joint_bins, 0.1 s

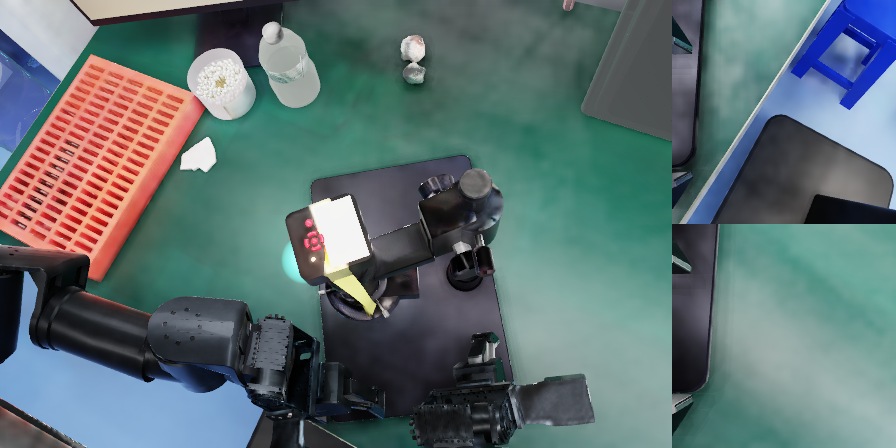R joints 22 -22 23 -120 -81 -3 -75, 298 -188 24, 37 -13 -92, -82 -51 -26, 87. L joints -24 39 -83 -119 -45 12 -61, 170 -23 26, -11 -40 -91, -47 83 -31, 83. Camera 222 -145 850, 22 30 -93, 40 -90 -19

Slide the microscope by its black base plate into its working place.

127 128 128 129 129 128 128 192 128 128 128 128 127 129 128 195
